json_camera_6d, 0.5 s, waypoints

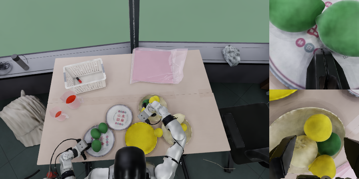R 80 135 1057, -19 25 95, -68 -73 5, 71. L -270 344 1040, 62 -19 76, 61 72 -33, 0. Camera 1097, -1 -44 -90
{"right": {"position": [0.080, 0.135, 1.057], "rotation": [-0.705, 0.637, -0.312, -0.683, -0.729, 0.053], "gripper": 0.071}, "left": {"position": [-0.270, 0.344, 1.040], "rotation": [0.484, -0.669, -0.565, 0.613, 0.719, -0.326], "gripper": 0.000}}

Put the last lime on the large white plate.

{"right": {"position": [0.072, 0.143, 1.109], "rotation": [-0.718, 0.651, -0.245, -0.689, -0.715, 0.120], "gripper": 0.071}, "left": {"position": [-0.271, 0.354, 1.046], "rotation": [0.478, -0.700, -0.531, 0.626, 0.695, -0.353], "gripper": 0.000}}
